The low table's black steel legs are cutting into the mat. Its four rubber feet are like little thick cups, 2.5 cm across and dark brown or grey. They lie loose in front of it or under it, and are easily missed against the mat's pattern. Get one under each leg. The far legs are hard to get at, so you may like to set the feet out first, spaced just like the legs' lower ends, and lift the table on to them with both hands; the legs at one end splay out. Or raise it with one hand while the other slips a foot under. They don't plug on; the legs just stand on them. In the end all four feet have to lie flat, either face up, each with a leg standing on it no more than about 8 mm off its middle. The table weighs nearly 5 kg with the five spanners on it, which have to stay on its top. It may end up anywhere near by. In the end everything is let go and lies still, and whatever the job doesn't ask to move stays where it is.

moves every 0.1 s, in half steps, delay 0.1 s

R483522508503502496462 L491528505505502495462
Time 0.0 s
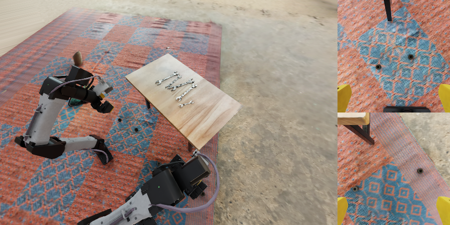C558 R520651274536588531567499425094 L419649361537586535568501426094

R466546514507502493462 L481556510508504489462
R452556514509504489483 L477570505508510487482
R444552511512508487500 L482568502510516483500
R446552511512512487500 L488568502513522479500
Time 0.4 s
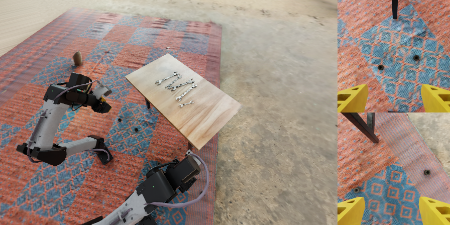C558 R513661277539585535569499427056 L413661364539583539570500429056

R452554510509514489500 L490568503515522480500
R457558508509516489500 L494566503517526480500
R459558507510518487500 L496566503519526478500
R459556505512518487500 L495562505519526478500
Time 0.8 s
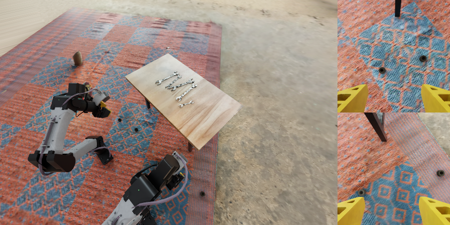C558 R504672281543581539569498428056 L408675365547578541568498427056

R463556503512520487500 L497562506521524479500
R465556505512522485500 L495560509523524477500
R467556506512522485500 L495560509523524477500
R469554504514524486500 L494558511525524477500
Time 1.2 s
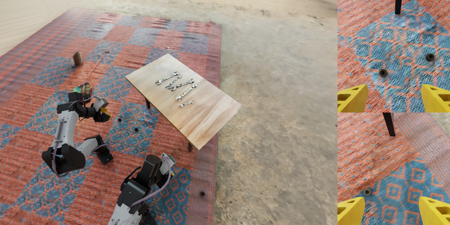C558 R493685285548577543569497428056 L403690367557570543564496423056

R473552505516524484500 L492560513525522477500
R475550505518524484500 L490558513525520479500
R475550505518526484500 L490558513527518479500
R475548507520526483500 L488560515527518479500
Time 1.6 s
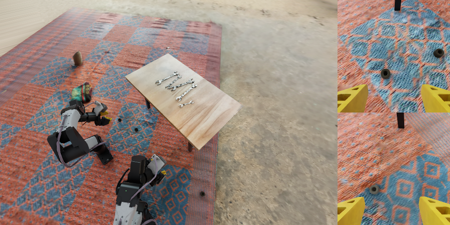C558 R486694287552572545568496427056 L400702369565563542559493420056

R476544511522526483500 L488556513527516479500
R476548511520526483500 L504556519526514483500
R476548511522524483500 L517552522526512487500
R479540509524522485500 L528546520518508486500
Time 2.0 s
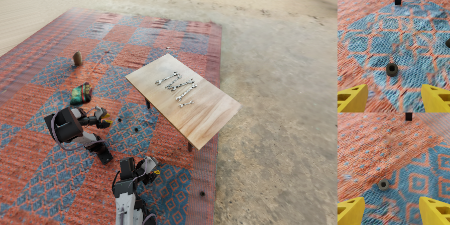C558 R478705290559567545565495424056 L397714372570555545554499416056

R489524505522520487500 L529528510508504483500
R505516511521518491500 L524508501500502484500
R512514514521514491500 L518494498500500486500
R515518510513510492500 L514490500502500488500
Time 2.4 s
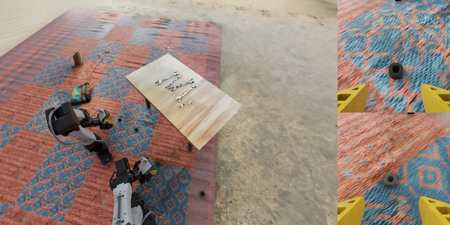C558 R475711292563562546560498420056 L399719374572553545552500415056

R518518504507508491500 L512490500502500488500
R516514504507506491500 L512490502501500490500
R516510502505506491500 L512490502501500490500
R518508500502506488500 L510492499501500492500
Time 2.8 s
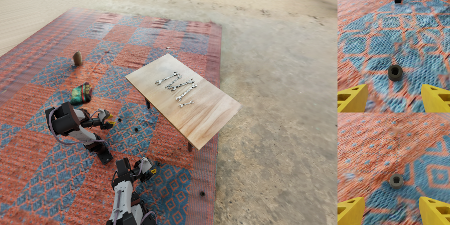C558 R475716294564561548559500420056 L400719374574550545552499415056

R518508502503506490500 L506494501
R518508500503506490500 L502496500
R516504498501504490500
R515500496501504490500
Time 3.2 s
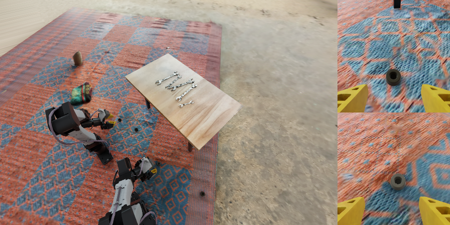C558 R476718294564560547559500419056 L401718374575549545552498415056

R514494498503504490500
R515494496503506490500
R515492496503506492500
R514492498503504492500
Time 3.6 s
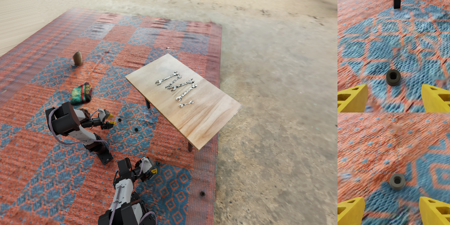C558 R476718294566559547559499419056 L401718374575549545552498415056

R510492497503504494500
R508494499
R504496501
hold
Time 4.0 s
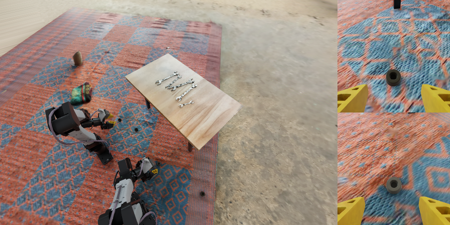C558 R477718294568557546558498418056 L401718374575549545552498415056

hold
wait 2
R513518508 L513518510
R528536514 L526536518
R537552511492496499500 L539546511491498495500
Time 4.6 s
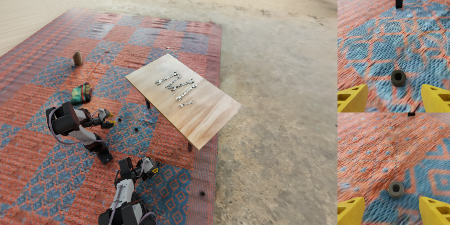C558 R481719297569553549554506416056 L402721378574548548550509414056

R534562504482492498500 L542550501479494489500
R520554505480490499500 L533542498477492489500
R510548503480488499500 L525536495475492491500
R499532504486488502488 L513526494479492493488
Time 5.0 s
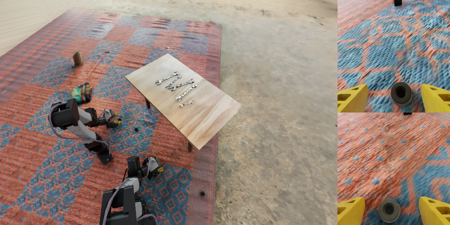C558 R486725298570554547554502416056 L407726379575547546550505413056

R496524501488490502488 L507516493484494496488
R492516501491492505494 L503512492488494498494
R492514501495494505500 L503510494492496501500
R492512503497494506500 L503510494492496501500
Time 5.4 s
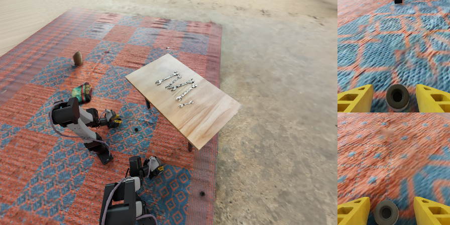C558 R487726298570555546556498417045 L408727379575547546552501414045

R492512501497496506500 L501508494494498501500
R492510501497496506468 L501506494494498501468
R494506501497498504468 L501504496496498501468
R496504499498498502485 L501504496498500500485
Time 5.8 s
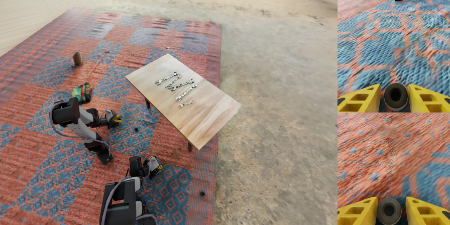C558 R486727298568556547557499418023 L408727379575548545552499415023

R498504500500498502491 L500502498498500500491
R498504500500498502491 L500502498500500500491
R498504500498498502491 L500502498500500500491
R491476493 L493474493
R485448488 L486448486
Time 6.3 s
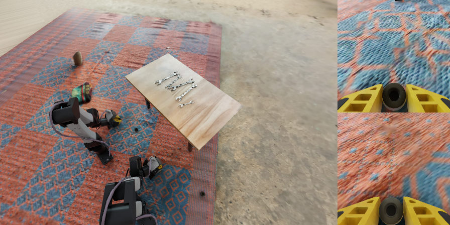C558 R486727295568559544558493419022 L409727375576550541552490415023

R512434500508494503490 L511438506509498505490
R541426530522490503490 L533436541528498514490
R555442527512486500490 L550452531515494506490
R563472512497478496490 L563482510492486497490
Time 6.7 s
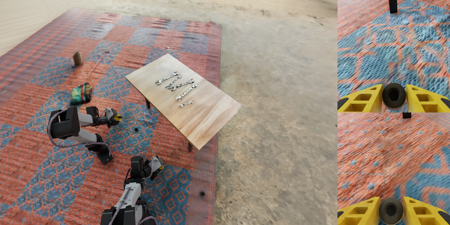C558 R491718297566557548557502418022 L414718378575548546549506413023

R567488515495472495490 L567494515488482498490
R570490519495468495490 L570498517486478498490
R542496518491468495490 L542500520486476498490
R540500521490466497490 L539502523488474500490
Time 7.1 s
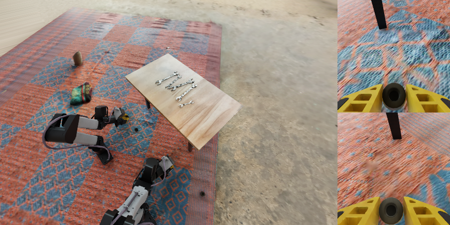C558 R504717297563558552563501422022 L427717378574549546550506414023

R553488529499468496490 L551504527492476503490
R572480532501470496490 L567500529496480503490
R551472539505472495490 L542498532498478502490
R555466545507470493490 L546484546504478501490
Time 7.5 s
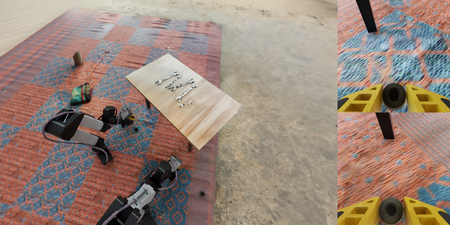C558 R514719297557561555569499428022 L437721377571554546553502415023

R565468545507470493490 L562474552508478501490
R585466545507472493490 L580470553510482499490
R561466542509476491490 L558470552510482497490
R561466542509474491490 L556472552510480497490
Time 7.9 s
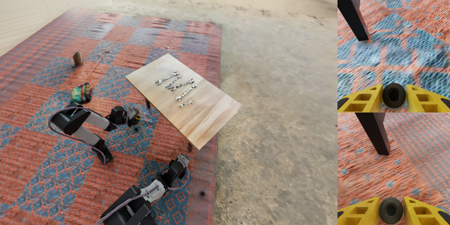C558 R525718300551561560576500435022 L448721379568555548556504417023

R567472541507474493490 L568472549510482499490
R587470544507474493490 L586468552512482498490
R562470536505478491490 L564468547510484497490
R560472538505478491490 L560474550508482497490
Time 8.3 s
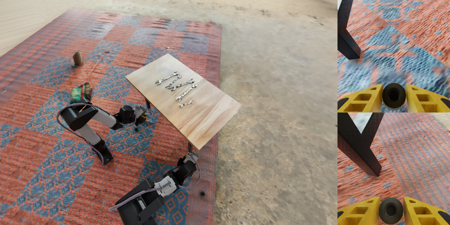C558 R536717304546560566582502442022 L459720382565556552559507419023

R567476541505476493490 L568476553508482499490
R585478545505476493490 L585474556510484497490
R566474537507482493490 L564470547511486495490
R562474538507480493490 L562472552509486493490
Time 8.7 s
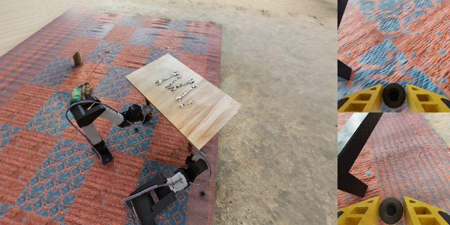C558 R547717309539560570586502450022 L470720387561556555562509422023

R567478543505478493490 L567478557507486493490
R585478547505478493490 L582478563507488491490
R564478537505482491490 L564476551507490491490
R563476541507482491490 L561476554508490489490
